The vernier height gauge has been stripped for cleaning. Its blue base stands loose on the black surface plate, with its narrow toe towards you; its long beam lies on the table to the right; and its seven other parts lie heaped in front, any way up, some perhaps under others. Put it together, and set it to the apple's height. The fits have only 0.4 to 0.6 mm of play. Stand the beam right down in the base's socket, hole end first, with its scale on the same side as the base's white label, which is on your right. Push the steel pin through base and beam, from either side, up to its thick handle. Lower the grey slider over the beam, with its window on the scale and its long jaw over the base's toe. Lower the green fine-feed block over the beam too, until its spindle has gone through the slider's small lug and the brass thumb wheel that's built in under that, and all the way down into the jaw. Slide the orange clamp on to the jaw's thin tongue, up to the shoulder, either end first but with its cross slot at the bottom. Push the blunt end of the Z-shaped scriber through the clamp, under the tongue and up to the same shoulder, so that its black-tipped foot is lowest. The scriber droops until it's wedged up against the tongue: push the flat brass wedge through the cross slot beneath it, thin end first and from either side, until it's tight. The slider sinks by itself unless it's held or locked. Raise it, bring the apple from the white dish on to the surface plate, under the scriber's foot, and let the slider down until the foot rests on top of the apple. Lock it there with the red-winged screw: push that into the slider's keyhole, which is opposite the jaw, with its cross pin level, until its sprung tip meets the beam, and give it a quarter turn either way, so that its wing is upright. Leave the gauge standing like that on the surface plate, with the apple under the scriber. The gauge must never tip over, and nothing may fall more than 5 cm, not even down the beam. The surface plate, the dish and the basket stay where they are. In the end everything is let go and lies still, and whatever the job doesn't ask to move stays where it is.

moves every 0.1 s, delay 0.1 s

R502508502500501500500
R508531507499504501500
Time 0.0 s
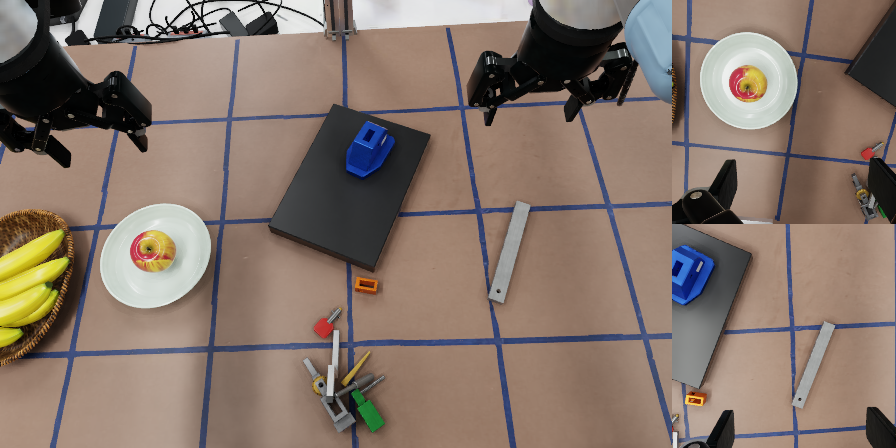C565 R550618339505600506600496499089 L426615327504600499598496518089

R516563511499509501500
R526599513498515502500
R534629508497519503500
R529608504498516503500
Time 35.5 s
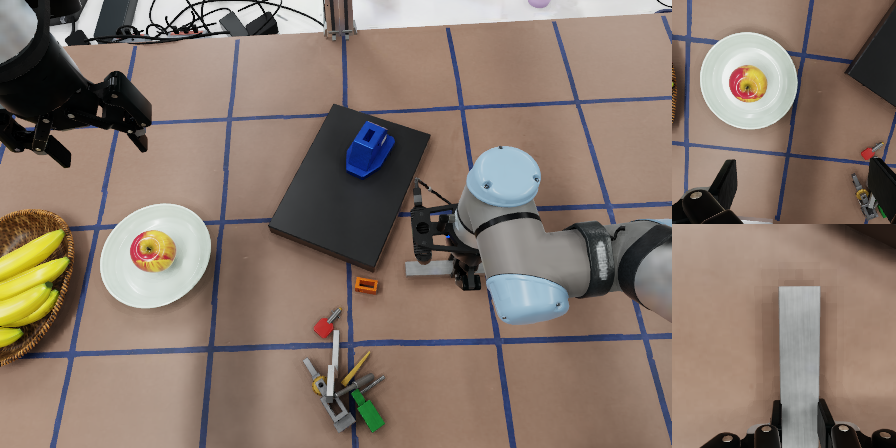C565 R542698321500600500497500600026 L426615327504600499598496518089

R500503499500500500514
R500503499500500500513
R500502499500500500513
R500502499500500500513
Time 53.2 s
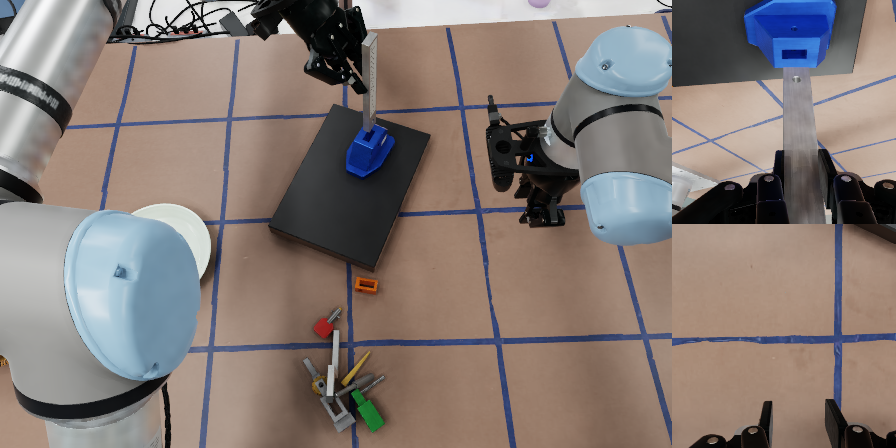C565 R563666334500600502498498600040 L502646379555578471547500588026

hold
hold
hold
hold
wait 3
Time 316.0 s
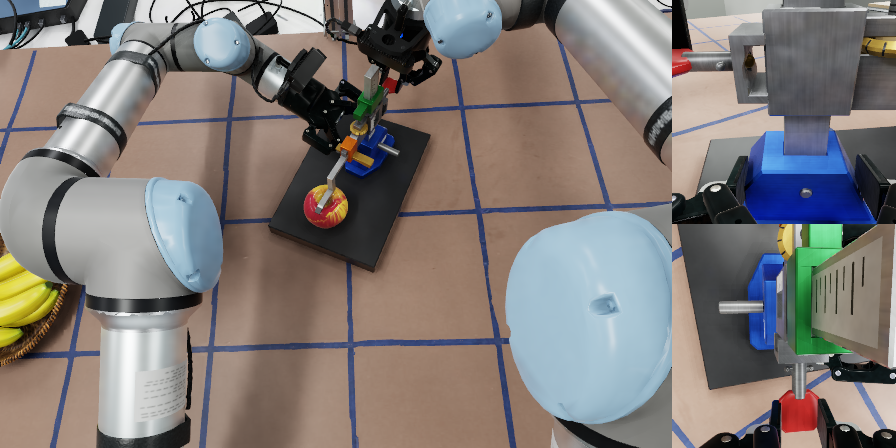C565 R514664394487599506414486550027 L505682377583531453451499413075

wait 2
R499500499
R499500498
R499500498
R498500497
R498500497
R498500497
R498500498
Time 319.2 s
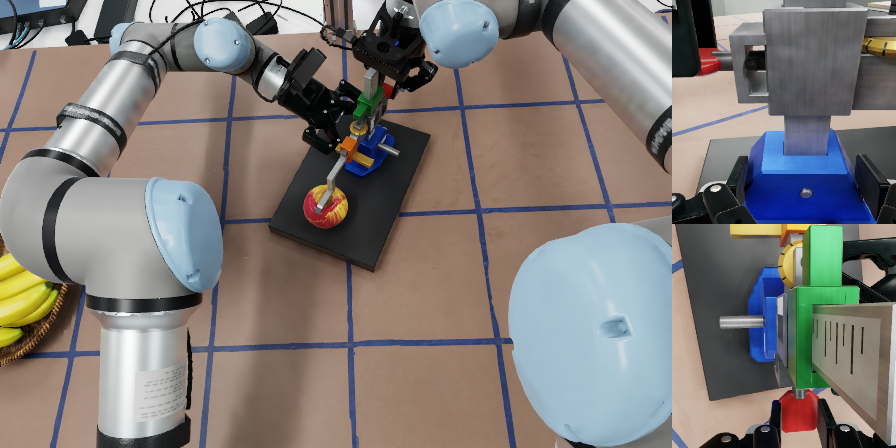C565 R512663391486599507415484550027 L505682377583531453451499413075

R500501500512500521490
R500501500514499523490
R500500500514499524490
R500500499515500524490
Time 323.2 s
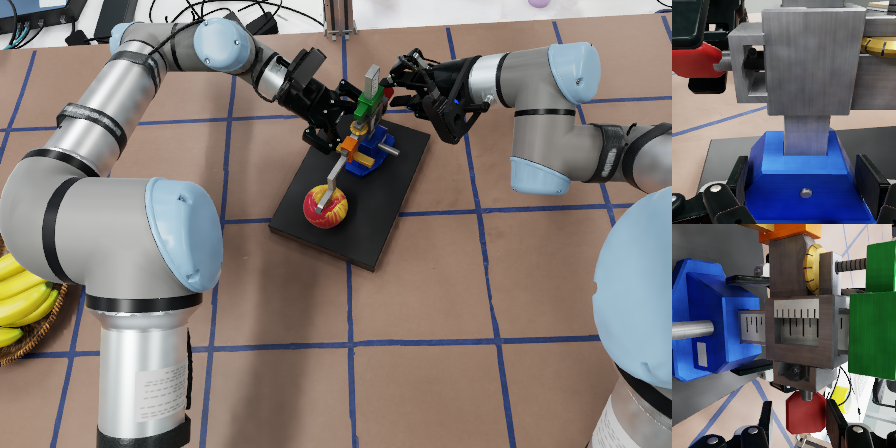C565 R512664391429559539450419530040 L505682377583531453451499413075

R497499501490499483500
R498499500491499483500
R498499500490499483500
R498500500490499482500
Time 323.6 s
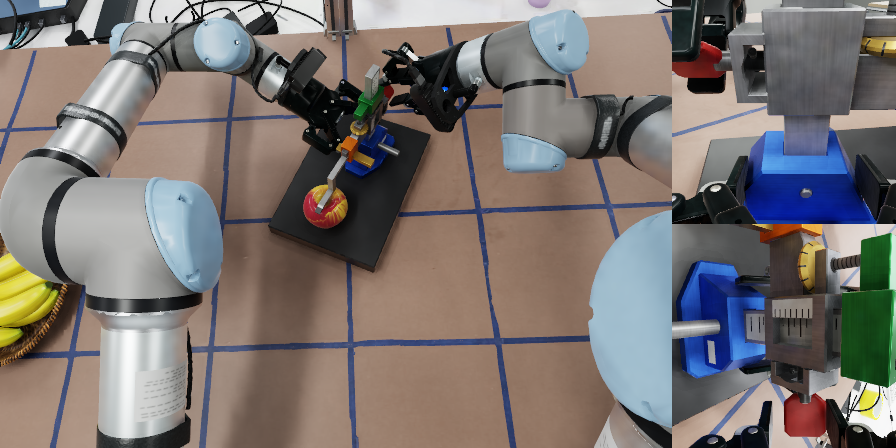C565 R511665391438570534439429536040 L505682377583531453451499413075

R498500500491500483500
R499499500493500487500
R499498500496500492500
R499497500498500495460
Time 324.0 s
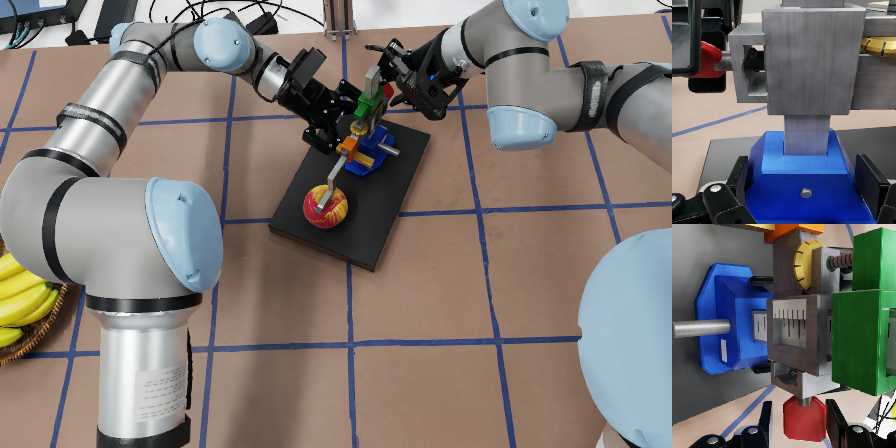C565 R511666391448581528430441541040 L505682377583531453451499413075

R499497500499500498460
R499497500500500499460
R499497500
R500499499500500500472
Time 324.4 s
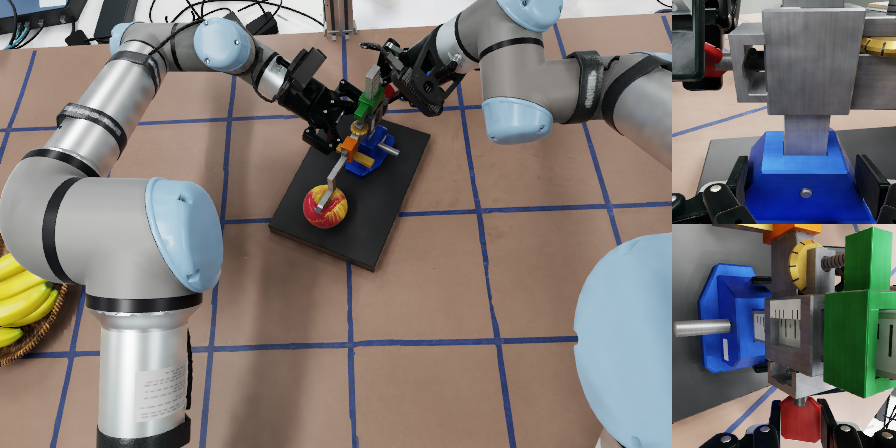C565 R511665391450582527429443542028 L505682377583530453451499413075

R500499500500500500472
R500499500500500500472
hold
hold
hold
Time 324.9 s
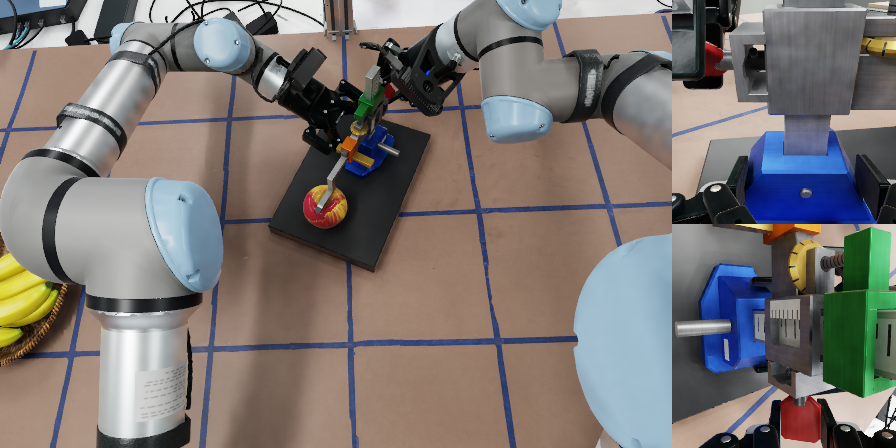C565 R511665391451583527428444542028 L505682377583530453451499413075

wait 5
R500499500504500507490
R500499500508500513490
R500499500511500519490
R500499500514500523490
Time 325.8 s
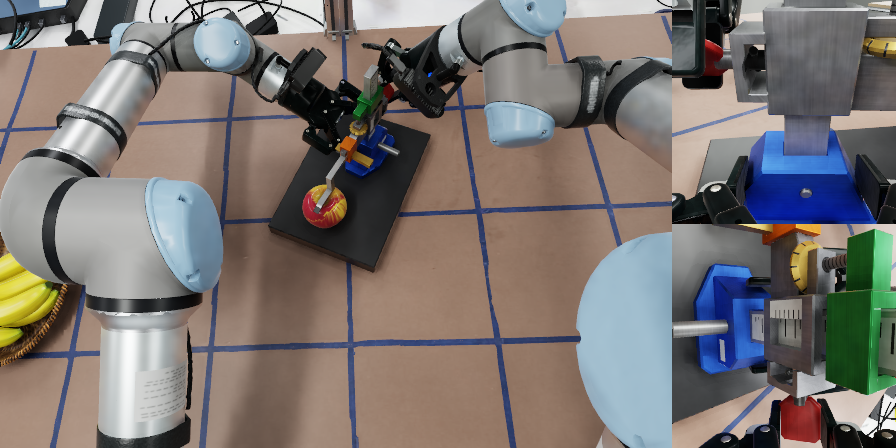C565 R511665391447580529431439540028 L505682377583531453451499413075

R500499501515500525490
R500500501516500526490
R500500500516500526490
R501500500516500526490
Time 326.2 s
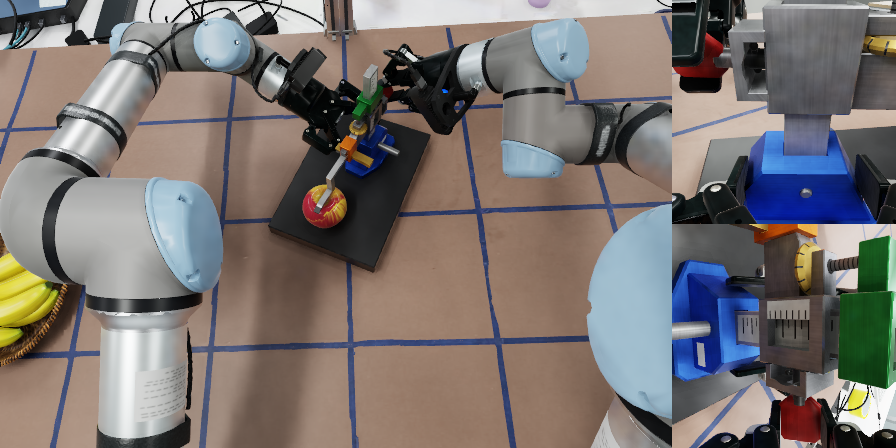C565 R510664392432563538446422532028 L505682377583531453451499413075

R501500500516500526490
R501500499515500526490
R502500499515500526490
R502500499515500526490
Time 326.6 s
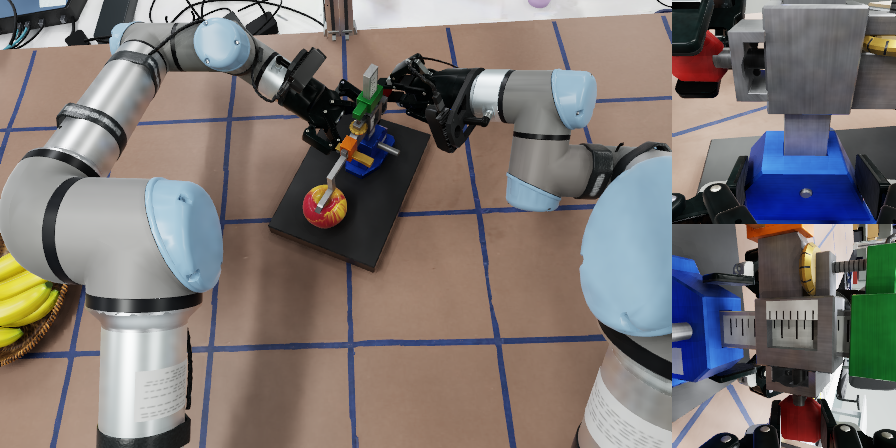C565 R510663392420541545465409520028 L505682377583531453451500413075

R502501499512500519490
R502502499508500513490
R502502499505500507490
R501503499502500503490
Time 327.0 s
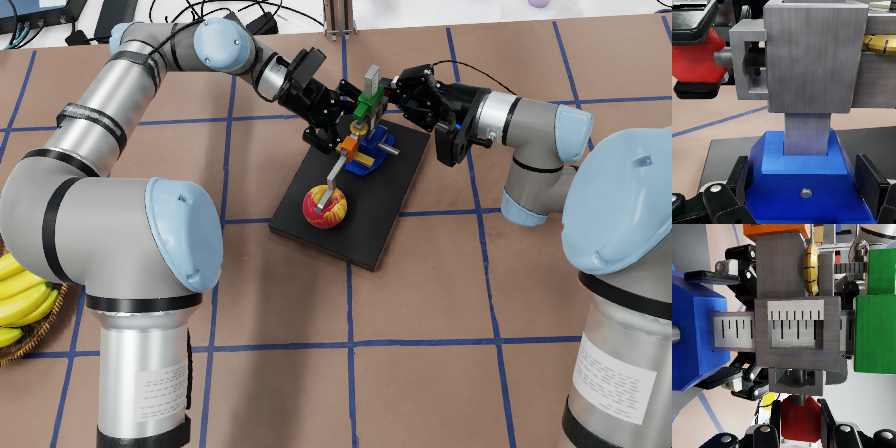C565 R510663392415521548481402510028 L505682377583531453451500413075

R501503500
R501503500
R501504500
R501504501
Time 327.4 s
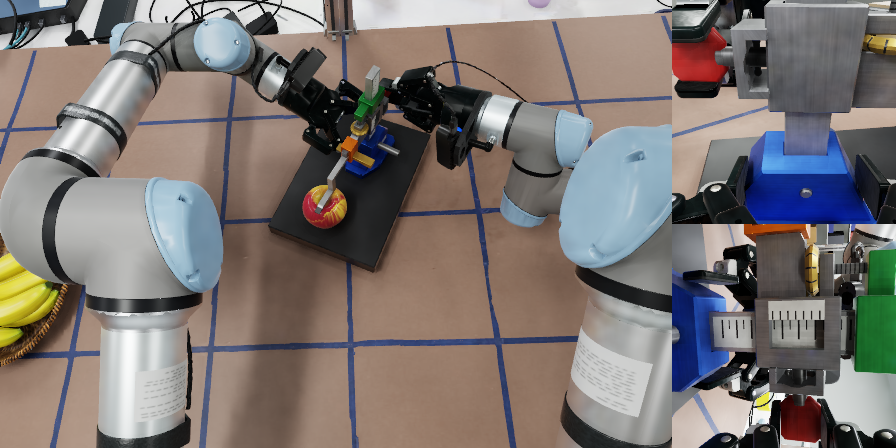C565 R510663392415519548483402509028 L505682377583530453451500413075

R501504501
R501504501
R501504501
R501504501
R501504501
R500502500
R500500500
R500500499499500500516
R501500499499500500516
R501500499499500500516
R501500500500500500516
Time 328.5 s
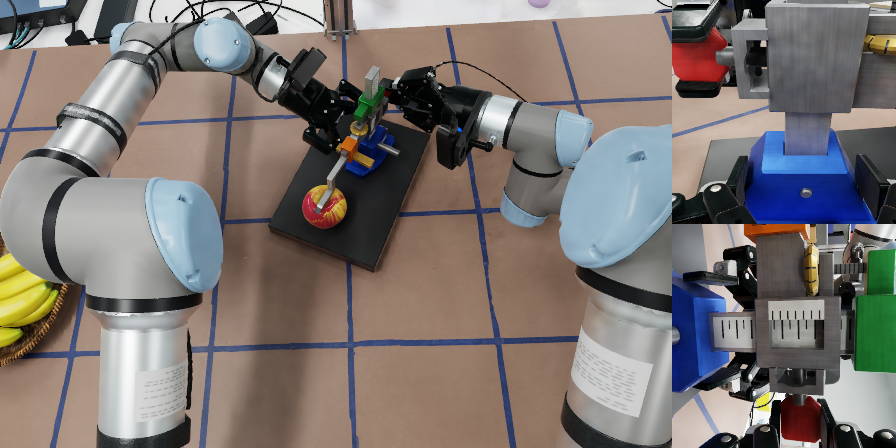C565 R510662391414519548483402509029 L505682377583530453451499413075

R501501500500500500513
R501502501
R501502501
R501502501
R500502501
R500502500
R500502500
hold
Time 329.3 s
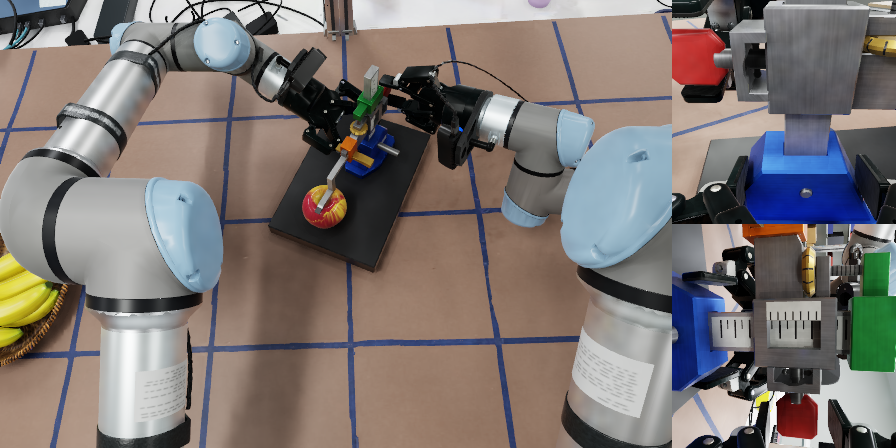C565 R510662391414519548483402509044 L505682377583531453451499413075

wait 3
R512497494
R534492481
R545489474
R540488476
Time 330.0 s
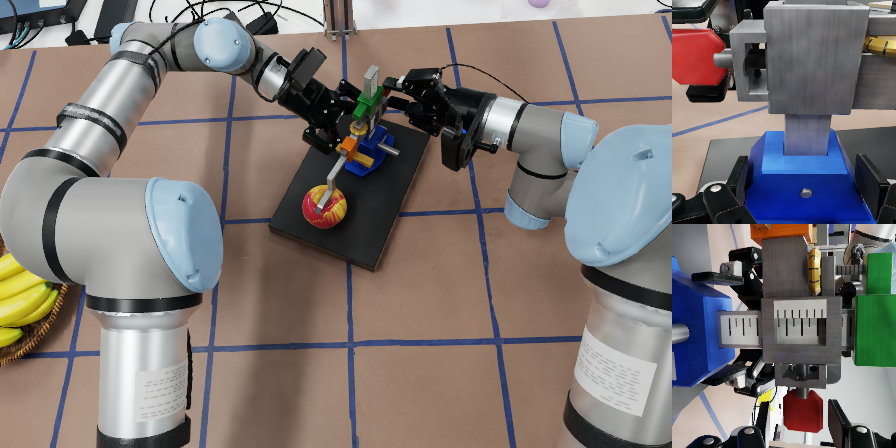C565 R515662389414519548483402510044 L505682377583531453451499413075

R528490482
R516493489
R508495494
R504497497
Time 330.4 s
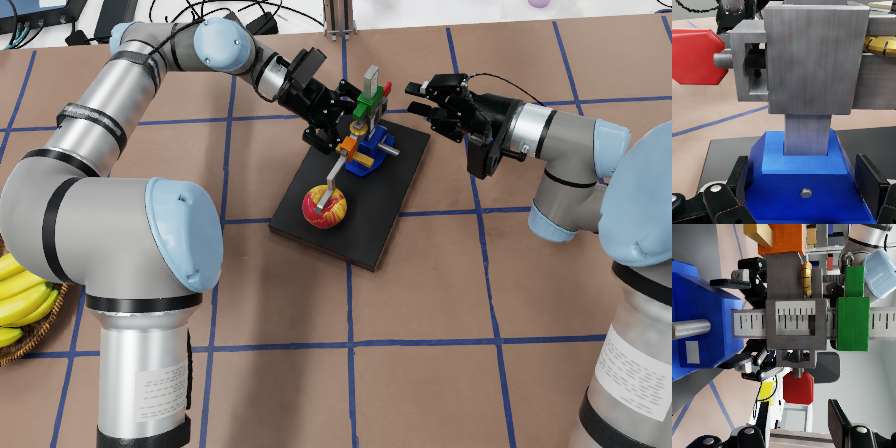C565 R521661385414519548483402510044 L505682377583531453451499413075

R502497499
R500498499
R500498500
hold
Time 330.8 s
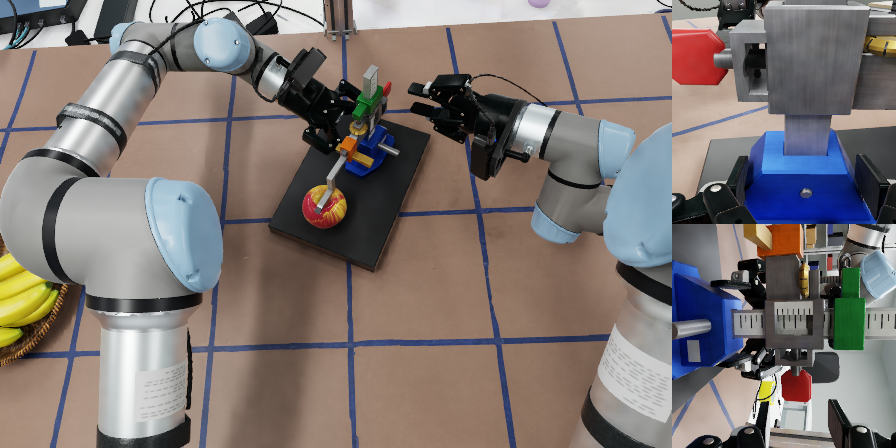C565 R522660385414519548483402509044 L505682377583531453451499413075

hold
hold
hold
L500500500500500500514
L500500500500500500514
